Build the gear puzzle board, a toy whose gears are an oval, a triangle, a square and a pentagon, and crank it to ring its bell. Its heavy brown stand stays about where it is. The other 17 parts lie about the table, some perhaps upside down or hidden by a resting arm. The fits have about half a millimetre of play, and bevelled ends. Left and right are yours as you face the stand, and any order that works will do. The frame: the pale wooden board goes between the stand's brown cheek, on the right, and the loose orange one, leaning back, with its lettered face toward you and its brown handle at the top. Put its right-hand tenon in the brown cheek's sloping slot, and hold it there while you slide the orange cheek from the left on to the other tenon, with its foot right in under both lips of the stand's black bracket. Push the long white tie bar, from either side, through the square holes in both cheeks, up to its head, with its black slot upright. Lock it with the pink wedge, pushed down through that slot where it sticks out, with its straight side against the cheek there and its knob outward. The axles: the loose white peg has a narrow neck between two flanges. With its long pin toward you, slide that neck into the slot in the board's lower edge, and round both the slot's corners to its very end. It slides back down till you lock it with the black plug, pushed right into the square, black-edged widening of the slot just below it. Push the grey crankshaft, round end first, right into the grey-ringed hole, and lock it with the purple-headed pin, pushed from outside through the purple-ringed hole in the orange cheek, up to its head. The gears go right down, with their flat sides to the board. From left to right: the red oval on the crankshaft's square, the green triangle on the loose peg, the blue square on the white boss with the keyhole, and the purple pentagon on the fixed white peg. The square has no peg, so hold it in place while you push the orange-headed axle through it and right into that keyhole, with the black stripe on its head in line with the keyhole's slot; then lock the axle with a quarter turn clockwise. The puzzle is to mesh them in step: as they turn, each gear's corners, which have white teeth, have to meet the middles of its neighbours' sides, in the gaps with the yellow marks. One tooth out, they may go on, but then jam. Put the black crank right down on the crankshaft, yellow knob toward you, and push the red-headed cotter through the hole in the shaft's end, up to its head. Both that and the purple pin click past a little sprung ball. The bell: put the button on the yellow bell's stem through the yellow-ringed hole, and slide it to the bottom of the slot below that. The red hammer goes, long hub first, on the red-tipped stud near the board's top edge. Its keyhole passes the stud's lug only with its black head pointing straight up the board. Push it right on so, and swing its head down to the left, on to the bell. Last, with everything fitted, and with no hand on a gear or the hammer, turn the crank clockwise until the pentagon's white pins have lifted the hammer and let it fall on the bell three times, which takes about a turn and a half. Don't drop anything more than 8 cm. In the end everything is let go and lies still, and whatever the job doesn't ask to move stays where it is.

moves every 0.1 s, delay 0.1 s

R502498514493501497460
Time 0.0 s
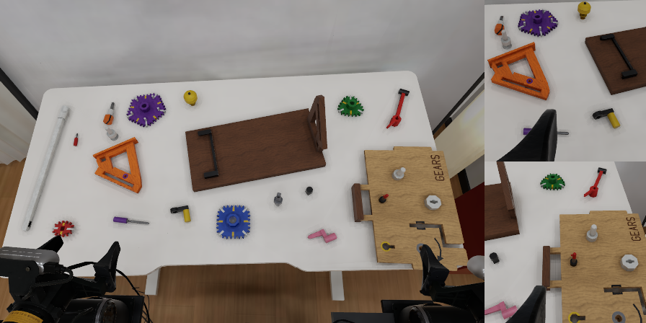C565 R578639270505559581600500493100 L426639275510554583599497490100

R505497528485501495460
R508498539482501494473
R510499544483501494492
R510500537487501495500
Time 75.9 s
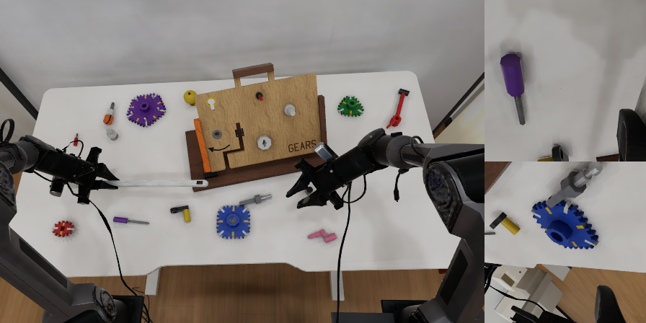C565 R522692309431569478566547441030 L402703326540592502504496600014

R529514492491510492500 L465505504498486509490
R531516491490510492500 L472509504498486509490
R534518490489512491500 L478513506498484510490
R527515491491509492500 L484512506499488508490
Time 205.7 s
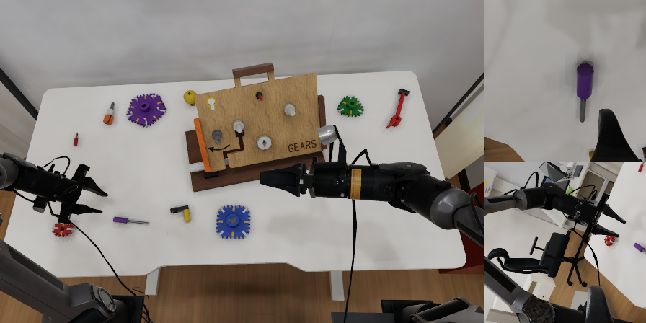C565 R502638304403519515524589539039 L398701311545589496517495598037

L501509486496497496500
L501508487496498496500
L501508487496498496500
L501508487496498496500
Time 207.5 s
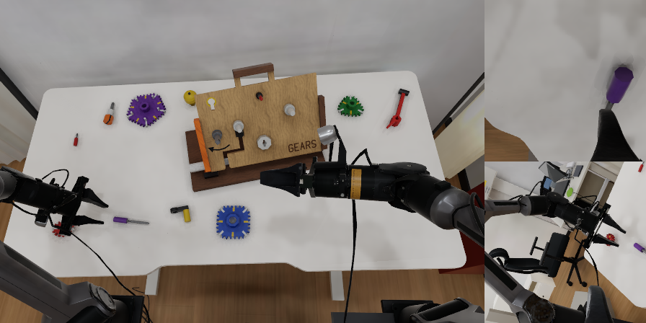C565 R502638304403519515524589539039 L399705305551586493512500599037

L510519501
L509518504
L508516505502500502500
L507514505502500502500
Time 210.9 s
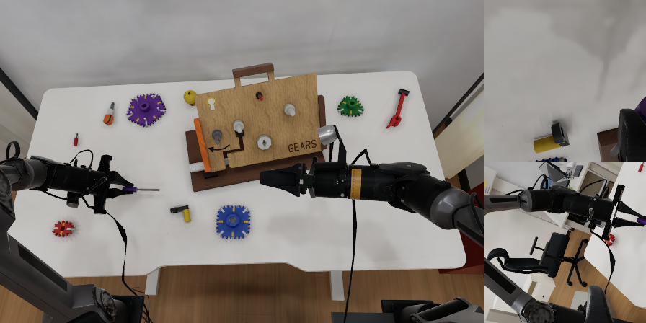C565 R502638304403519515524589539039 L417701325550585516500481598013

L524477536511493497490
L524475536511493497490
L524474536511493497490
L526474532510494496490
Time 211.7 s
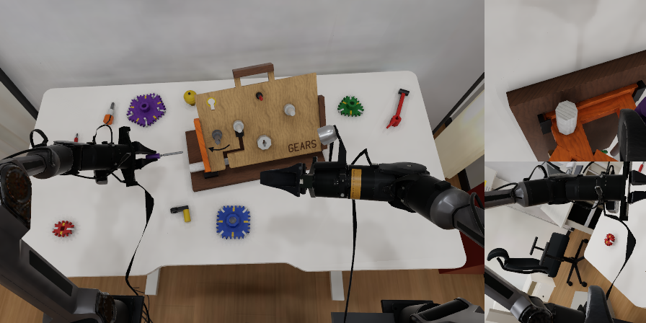C565 R502638304403519515524589539039 L432692342550579536485466593013

L511486513505499498490
L511487511504499498490
L511488509504500499490
L510488508503500499490
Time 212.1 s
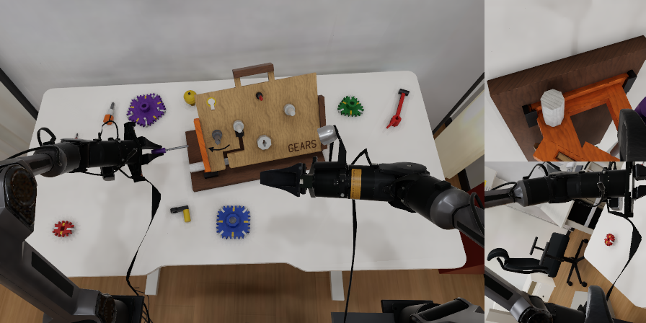C565 R502638304403519515524589539039 L436690344550577539483464592013

L509489508503500499490
L509489508503500498490
L509489508503500498490
L507489507503500498490
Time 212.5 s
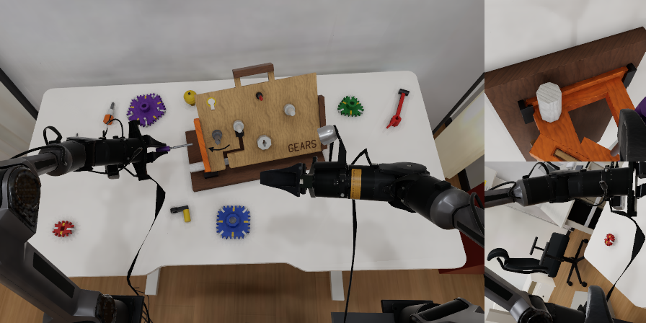C565 R502638304403519515524589539039 L439690345549577540483463591013

L505489506503500498490
L503490506
L502490505
L501490505
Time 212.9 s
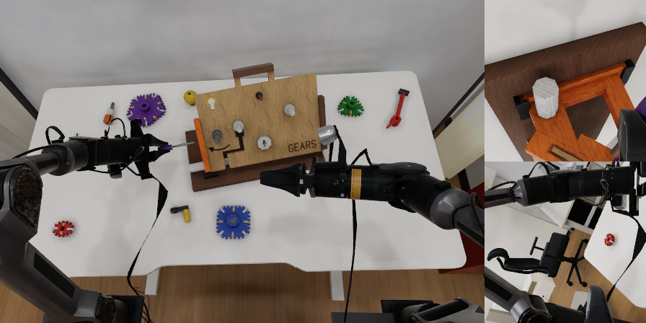C565 R502638304403519515524589539039 L439690346549577541482463591013

L502491504
L502492504
L502494502
L502496501
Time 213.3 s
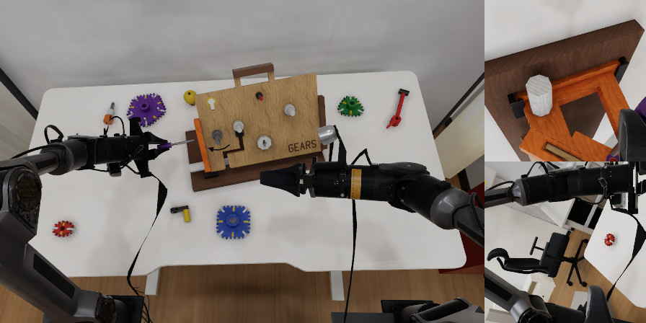C565 R502638304403519515524589539039 L439688347550576542482461590013

L501498500
hold
hold
hold
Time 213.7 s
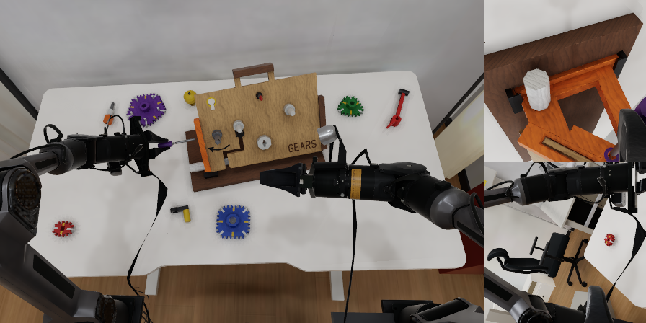C565 R502638304403519515524589539039 L440687347551575542482461590013

hold
L501500501
L503500501
L504501501
L505501502
L505501501
L503501501
L502502500
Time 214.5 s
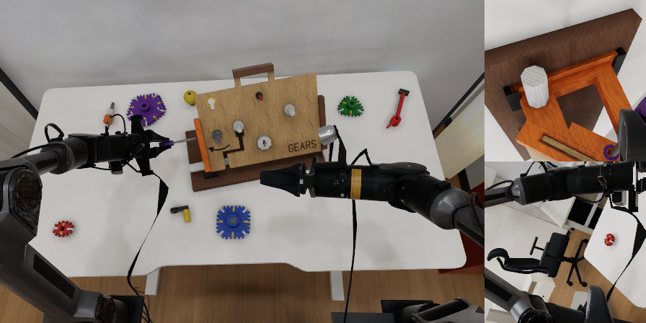C565 R502638304403519515524589539039 L441687347551575542483461590013

L502502500
L502502500
L501502500
hold
hold
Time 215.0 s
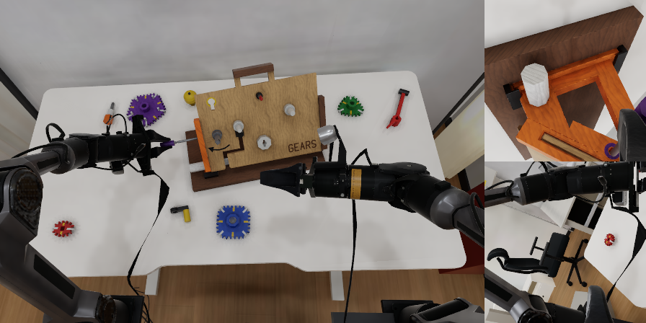C565 R502638304403519515524589539039 L442687347551575542483461590013

hold
hold
hold
hold
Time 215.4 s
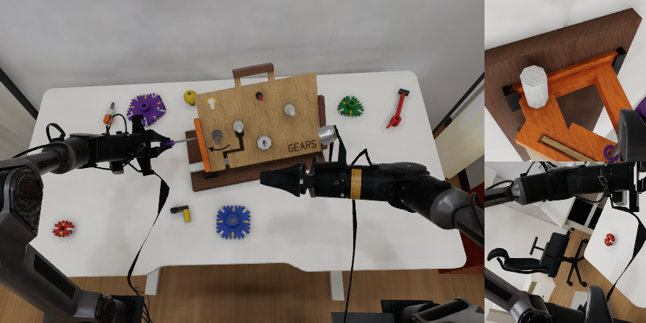C565 R502638304403519515524589539039 L441687347551575543482461590013

L499501500
L500501500
L502501501
L503501501
L504501501
L503501501
L503501501
L503501502
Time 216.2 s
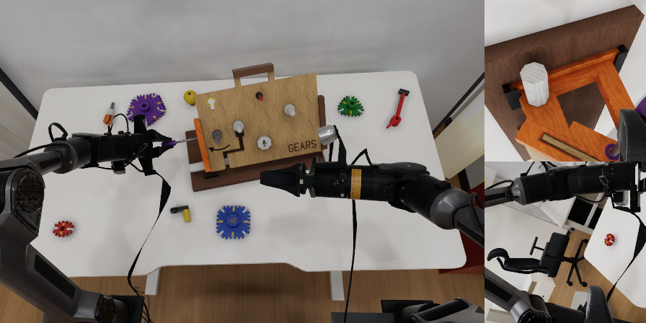C565 R502638304403519515524589539039 L443687347551575543482461590013

L504501502
L506500501
L508500501
L509499501500501499490
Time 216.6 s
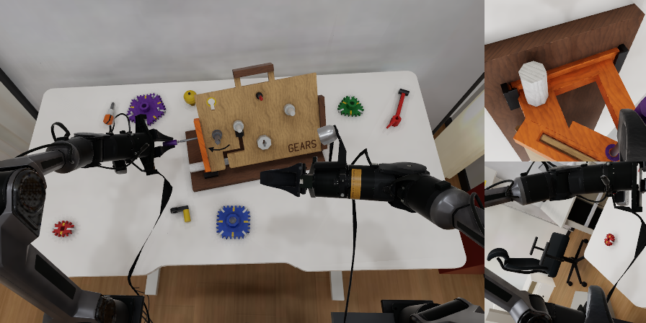C565 R502638304403519515524589539039 L444687348550575543482461590013

L510499501
L511499502
L510499501
L511499502
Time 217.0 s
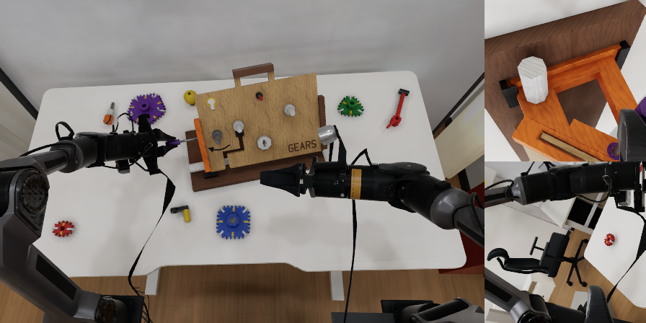C565 R502638304403519515524589539039 L445687348550576543482461590013

L511499502
L510498502
L511498501
L511499502
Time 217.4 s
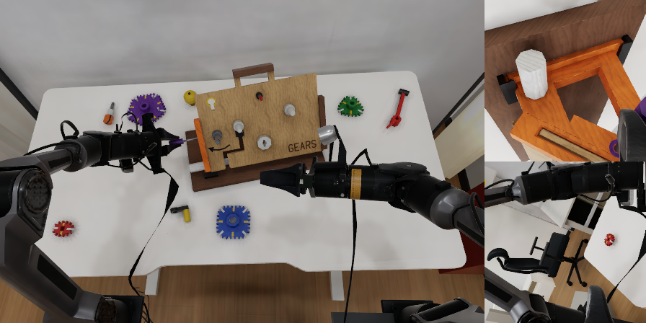C565 R502638304403519515524589539039 L447687348550576543482461590013

L510499502
L511498502
L511498502
L510499501
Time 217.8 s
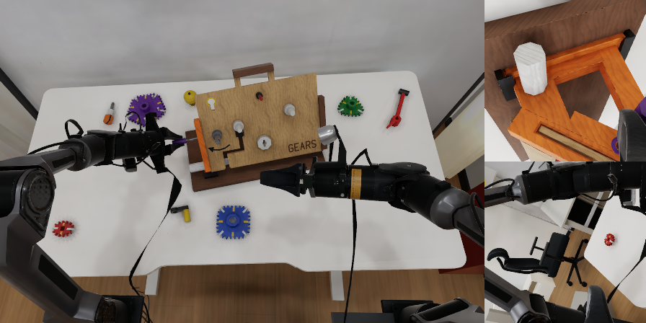C565 R502638304403519515524589539039 L450687349550576543482461590013

L511499501
L512498502
L510498501
L511499501
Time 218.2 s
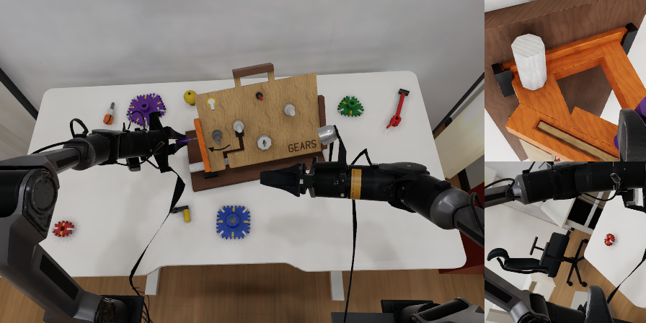C565 R502638304403519515524589539039 L452687349549576543482461590013

L511499502
L511498502
L511498501
L512498502
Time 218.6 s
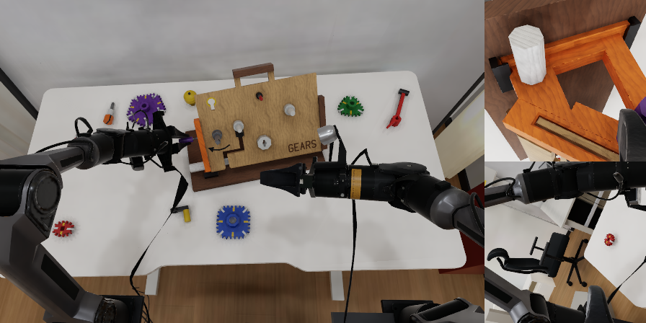C565 R502638304403519515524589539039 L454687350549576543482461590013

L510498501
L511498501
L512498502
L511498502
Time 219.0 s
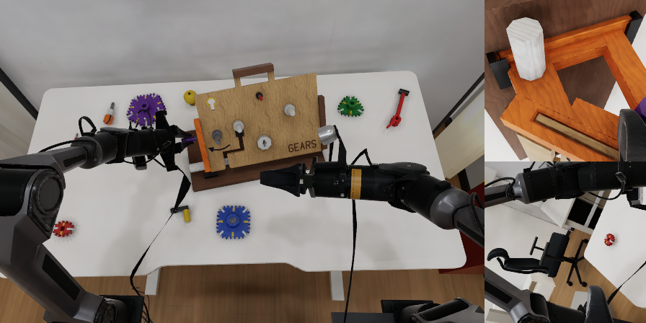C565 R502638304403519515524589539039 L456687350549576543482460590013

L509499501
L507498500
L506498500
L506498500
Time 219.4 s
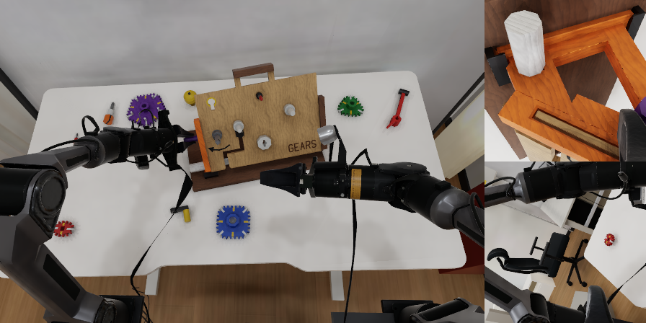C565 R502638304403519515524589539039 L457687350549576543482461590013

L506498500
L505499500
L503499500
L503499500
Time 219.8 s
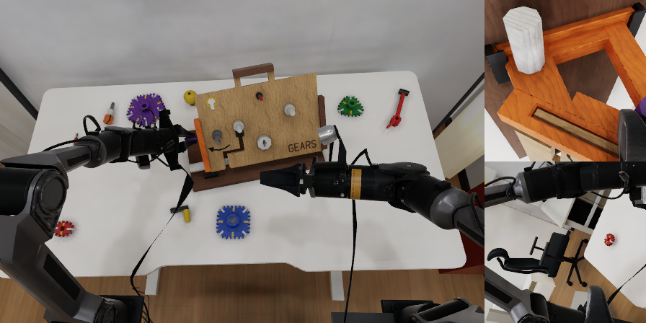C565 R502638304403519515524589539039 L457687350550576543482461590013

L503499500
L503499500
L502499500
L502499500
L505498499500502499490
L508497499
L509497498500503498490
L511496498500503498490
L510496498500503498490
L510496498500503498490
L510496498500503498490
L510496498500503498490
L510496498500503498490
L510496498500503498490
L510496498500503498490
L510496498500503498490
L507497499500502498490
L504498499
L502499500500501500490
L499499500
L499499500
